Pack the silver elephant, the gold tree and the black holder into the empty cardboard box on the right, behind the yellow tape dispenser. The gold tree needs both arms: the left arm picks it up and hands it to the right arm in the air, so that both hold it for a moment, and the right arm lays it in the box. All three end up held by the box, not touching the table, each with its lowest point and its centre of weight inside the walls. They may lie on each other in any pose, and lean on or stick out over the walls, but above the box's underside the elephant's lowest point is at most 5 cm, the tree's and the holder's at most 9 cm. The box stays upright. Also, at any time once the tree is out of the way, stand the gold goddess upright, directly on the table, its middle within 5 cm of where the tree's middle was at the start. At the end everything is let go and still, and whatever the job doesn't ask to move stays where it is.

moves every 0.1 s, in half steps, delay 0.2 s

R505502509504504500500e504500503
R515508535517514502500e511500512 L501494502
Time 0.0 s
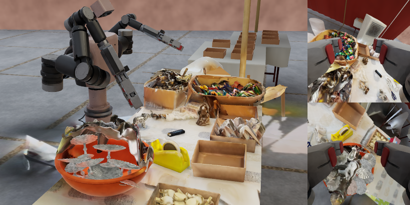C519 R482621590546587483518471406104e435584582 L543603807586537466478467408104e420604873

R528512562531528503500e521498521 L501494502
R540514583542540506500e528496530
R545514594546546509500e532496537 L501496502
R545514594544552510500e531496540 L501496502
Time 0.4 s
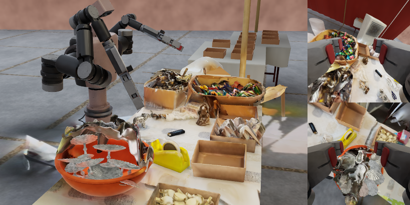C519 R487622602543590493498493400106e438583586 L543603807586537466478467408106e420604873

R546512591543552511500e530494541
R541512578535546510500e525496536
R531512556525538511500e519496530
R519510538514522508500e512496521
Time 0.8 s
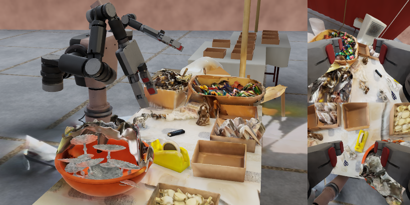C519 R498624620537593506460522411106e443582592 L543603807586537466478467408106e420604873

R507506517506506503500e505502509
R500504504
R499504503
R499504503
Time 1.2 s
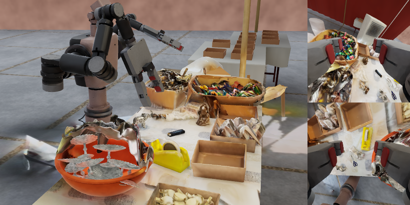C519 R500624624536593509451527417106e445581596 L543603807586537466478467408106e420604873

R497504504
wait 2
R501504502500502500500e501502502
R506510506503508501500e505506504
R512516514506512503500e506510506
R517524523509518504500e509516509
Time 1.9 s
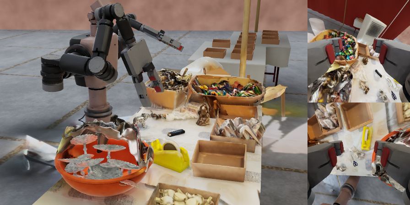C519 R501625625535593509449527419106e446582596 L543603807586537466478467408106e420604873

R522534527512524505500e511522512
R527542533516528507500e512528514
R530548538518534508500e514532517
R532554544518538508500e515536519
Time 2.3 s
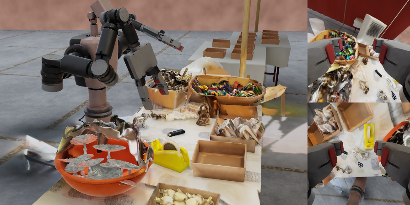C519 R506632631534593512434532432106e448587598 L543603807586537466478467408106e420604873

R533560548519540510500e514540522
R535564551519542510500e514542524
R536568556521544509500e512546525
R535570558522544511500e510548526
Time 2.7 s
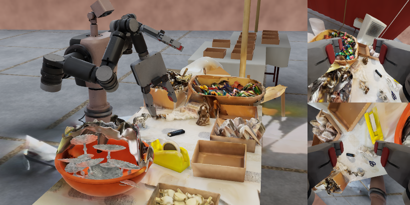C519 R514644640532593515415536461106e451595603 L543603807586537466478467408106e420604873

R530572559522544511500e509546529
R531572563522546511500e506550531
R527570565522546511500e505548534
R526570568522544511500e503548535
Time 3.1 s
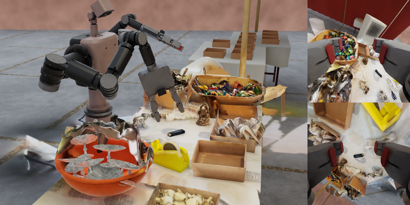C519 R522659653532593520405533499106e453605608 L543603807586537466478467408106e420604873

R522568568521542509500e501546534
R518564570521542509500e498544533
R516560569521538509500e496542534
R512552567519536510500e495538532
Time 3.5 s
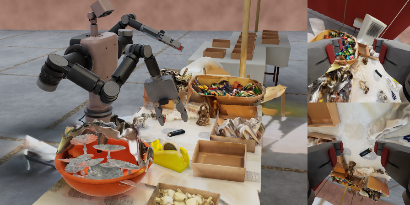C519 R527673667533591525410523536106e453615615 L543603807586537466478467408106e420604873

R510546568518534508500e494534531
R507540562519530505500e492534527
R506534556517526506500e490532524
R503530551515522506500e493524524
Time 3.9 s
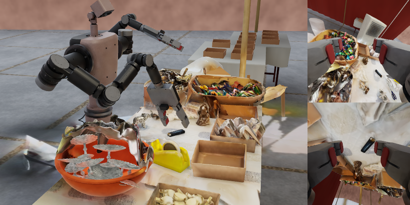C519 R530683681535589529422512561106e452622622 L543603807586537466478467408106e420604873

R501522543514518504500e492522518
R500518537511516503500e494518515
R499512528506512503500e497510511
R498506517504506503500e498504508
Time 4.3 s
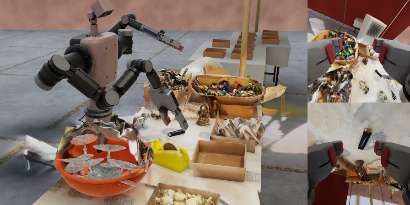C519 R531688690537587532432502573106e450627626 L543603807586537466478467408106e420604873

R498502505e498504501
hold
hold
hold
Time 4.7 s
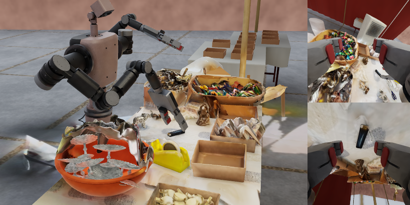C519 R531689692537587533433501575106e450628627 L543603807586537466478467408106e420604873

hold
R500510504500500500492
R498522508500500500492
R495526507502500499493
R496524509502500499491
R498524508501500502491
R500524509501500502489e491516521
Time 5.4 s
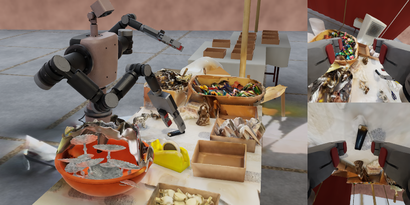C519 R531693694538586533433501575090e448631628 L543603807586537466478467408106e420604873

R505522509500500500492e492516523
R504522511500500500491
R507518508500500500493
R505514504500500500494
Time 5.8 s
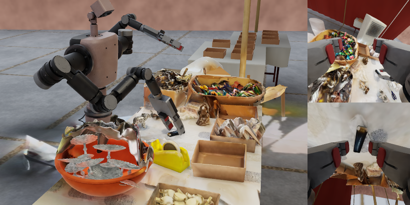C519 R532698696538586533434500575071e447633630 L543603807586537466478467408106e420604873

R505510504
R502508503
R501504502500498500479
R501502502500498500479
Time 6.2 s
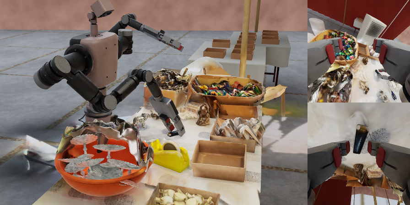C519 R533700697538586533434500575064e447634631 L543603807586537466478467408106e420604873

R500500500500500500494
hold
R500500500500500500496e499504510
R500500500500500500495e499502510
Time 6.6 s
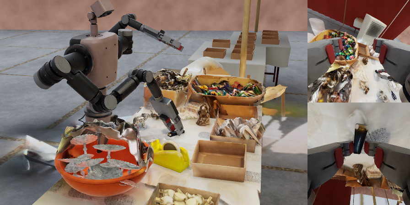C519 R533701697538586534433500575038e447634632 L543603807586537466478467408106e420604873

R499498503500500500508
hold
hold
hold
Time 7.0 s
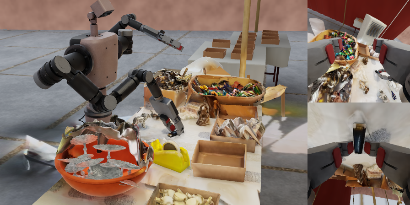C519 R533701697538586533433500574033e447634632 L543603807586537466478467408106e420604873

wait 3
R500502500
hold
R500502500500500500493
R500502500500500500493
hold
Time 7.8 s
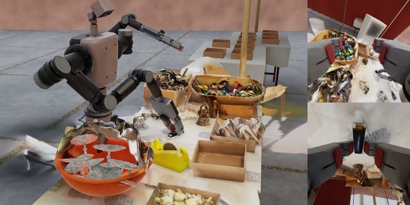C519 R533701697538586533433500575028e447634632 L543603807586537466478467408106e420604873

hold
R500502500500500500495
hold
hold
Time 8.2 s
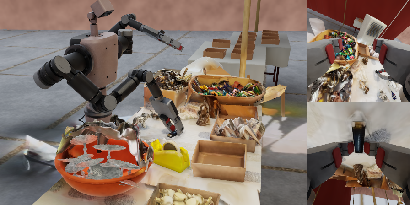C519 R533701697538587533433500575019e447634632 L543603807586537466478467408106e420604873

R500502500
hold
hold
hold
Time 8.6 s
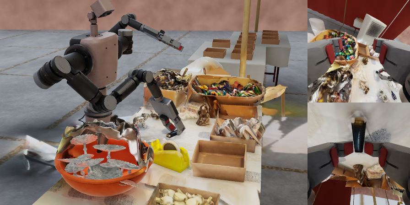C519 R533701697538586533433500575022e446634632 L543603807586537466478467408106e420604873

hold
R500490500
R500478500
R500474500
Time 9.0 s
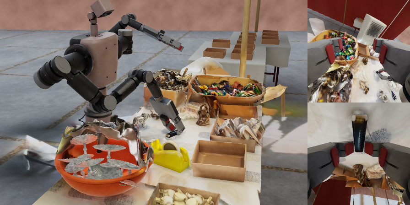C519 R532701697537587533433500575021e447634632 L543603807586537466478467408106e420604873

R500474500
R502474499
R503474501
R501474502
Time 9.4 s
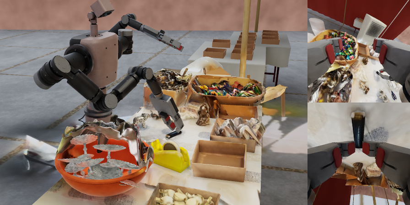C519 R532696697537587533433501574020e448632633 L543603807586537466478467408106e420604873

R501472502
R500474500
R502474499
R502474499
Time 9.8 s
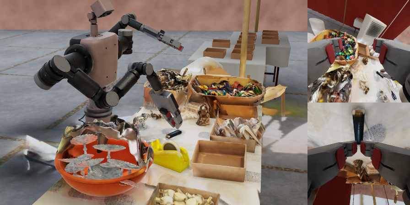C519 R532690697537587533433501574020e449629633 L543603807586537466478467408106e420604873

R500474500e510478490
R501472502e512476489
R503474498
R502486499
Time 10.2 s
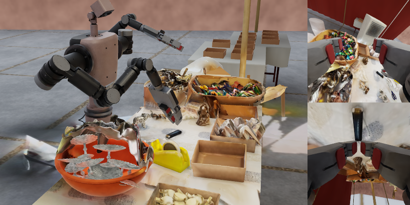C519 R532684697537586534433500574020e451626632 L543603807586537466478467408106e420604873

hold
hold
hold
hold
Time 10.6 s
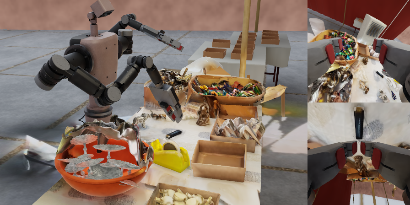C519 R533683697538587533433501574020e452624632 L543603807586537466478467408106e420604873

hold
hold
hold
hold
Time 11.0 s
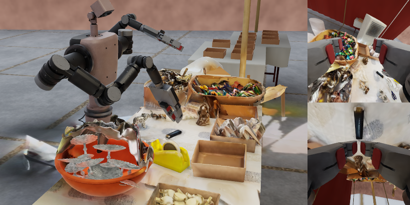C519 R533683697538587533433500574020e452624632 L543603807586537466478467408106e420604873

hold
hold
hold
hold
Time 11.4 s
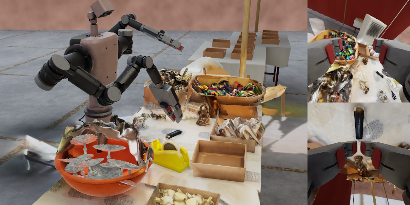C519 R533683697538587533433500574020e452624632 L543603807586537466478467408106e420604873

hold
hold
hold
hold
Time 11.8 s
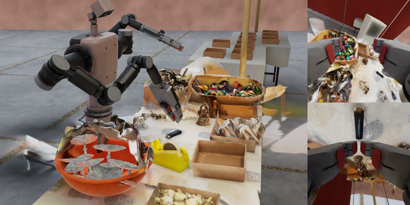C519 R533683697538587533433500574020e452624632 L543603807586537466478467408106e420604873

hold
hold
hold
hold
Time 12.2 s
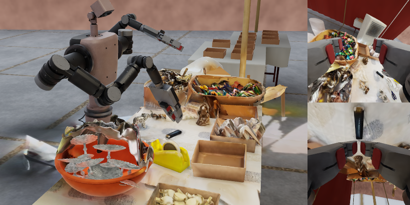C519 R533683697538587533433500575020e452624632 L543603807586537466478467408106e420604873

hold
hold
hold
hold
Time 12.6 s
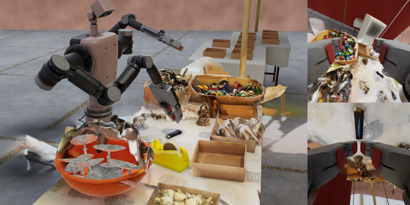C519 R533683697538587533433500575020e452624632 L543603807586537466478467408106e420604873

hold
hold
hold
hold
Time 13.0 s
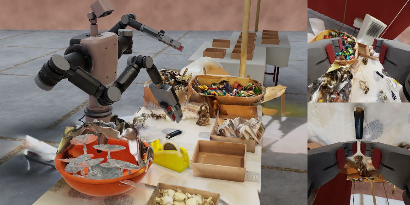C519 R533683697538587533433500575020e452624632 L543603807586537466478467408106e420604873

hold
hold
hold
hold
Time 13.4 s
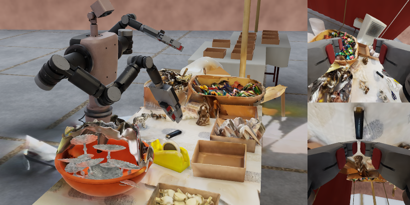C519 R533683697538587533433500575020e452624632 L543603807586537466478467408106e420604873

hold
hold
hold
hold
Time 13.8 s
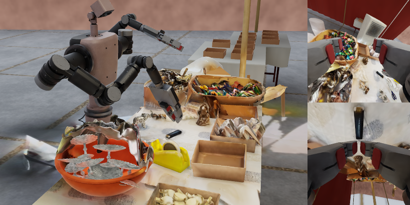C519 R533683697538587533433500575020e452624632 L543603807586537466478467408106e420604873

hold
hold
hold
hold
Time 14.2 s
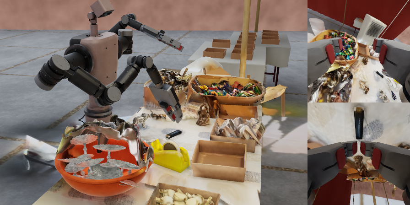C519 R533683697538587533433500575020e452624632 L543603807586537466478467408106e420604873

hold
hold
hold
hold
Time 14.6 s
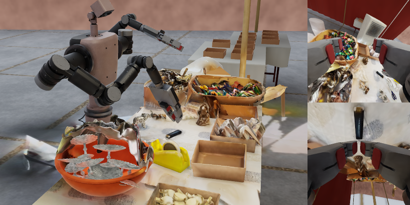C519 R533683697538587533433500575020e452624632 L543603807586537466478467408106e420604873

hold
hold
hold
hold
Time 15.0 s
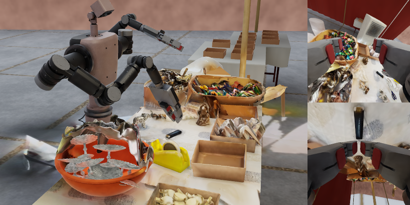C519 R533683697538587533433500575020e452624632 L543603807586537466478467408106e420604873

hold
hold
hold
hold
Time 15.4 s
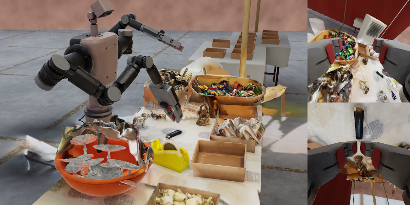C519 R533683697538587533433500575019e452624632 L543603807586537466478467408106e420604873

hold
hold
hold
hold
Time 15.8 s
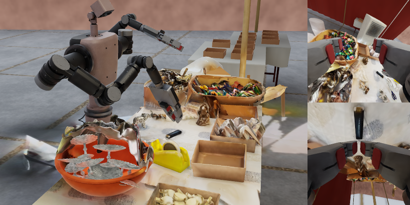C519 R533683697538587533433500575019e452624632 L543603807586537466478467408106e420604873

hold
hold
hold
hold
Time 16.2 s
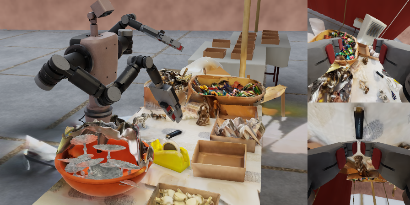C519 R533683697538587533433500575019e452624632 L543603807586537466478467408106e420604873

hold
hold
hold
hold
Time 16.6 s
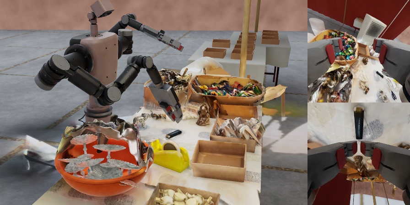C519 R533683697538587533433500575019e452624632 L543603807586537466478467408106e420604873

hold
hold
hold
hold
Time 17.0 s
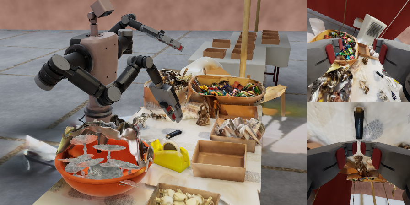C519 R533683697538587533433500575019e452624632 L543603807586537466478467408106e420604873

hold
hold
hold
hold
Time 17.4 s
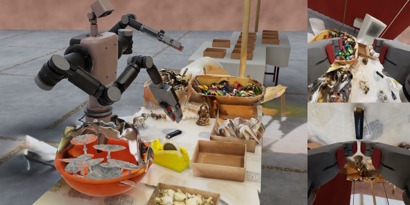C519 R533683697538587533433500575019e452624632 L543603807586537466478467408106e420604873

hold
hold
hold
hold
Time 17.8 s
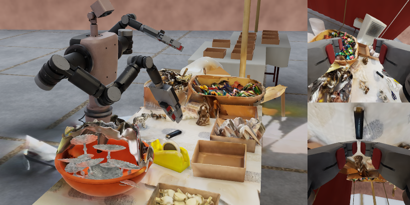C519 R533683697538587533433500575019e452624632 L543603807586537466478467408106e420604873

hold
hold
hold
hold
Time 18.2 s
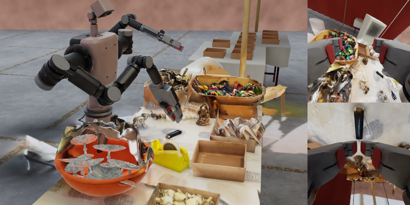C519 R533683697538587533433500575019e452624632 L543603807586537466478467408106e420604873

hold
hold
hold
hold
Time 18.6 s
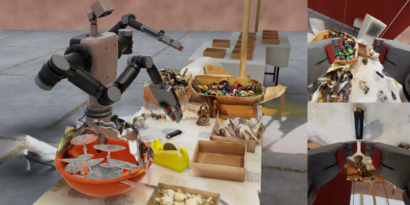C519 R533683697538587533433500575019e452624632 L543603807586537466478467408106e420604873

hold
hold
hold
hold
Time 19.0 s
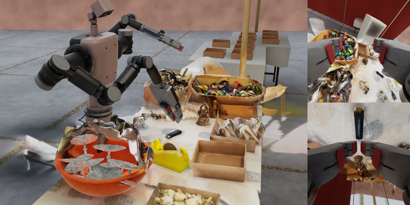C519 R533683697538587533433500575019e452624632 L543603807586537466478467408106e420604873

hold
hold
hold
R493504492500500500516
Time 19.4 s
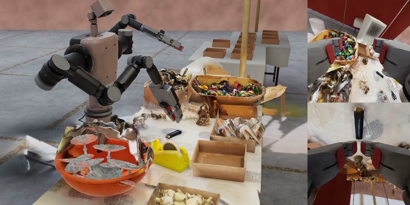C519 R533683697538587533433500575019e452624631 L543603807586537466478467408106e420604873

R487508489500498500516
R492506493
R491508491500498500517
R488508491500498500519
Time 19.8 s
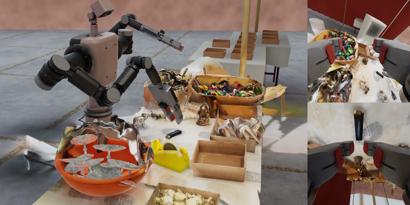C519 R531683696538586534433500574034e451626630 L543603807586537466478467408106e420604873

R490508490500498500505
R491506491500498500517
R491508491500500500519
R492506493500500500505
